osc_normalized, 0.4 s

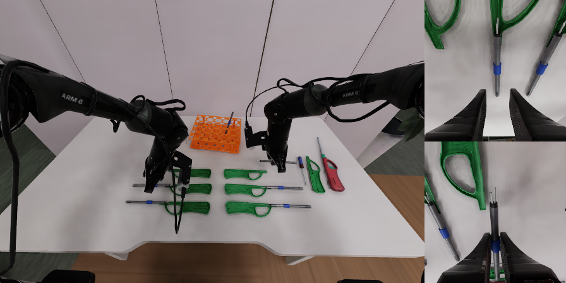R 358 -205 60, 6 -22 -97, 100 -4 7, 10. L 284 192 57, -1 44 -90, -100 -1 1, 23. Camera 22 2 479, 71 1 -70, 2 -100 1

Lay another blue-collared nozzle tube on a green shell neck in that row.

[-0.013, -0.009, -0.111, -0.006, 0.008, 0.017, 0.96, 0.000, 0.000, 0.000, 0.000, 0.000, 0.000, 0.52]
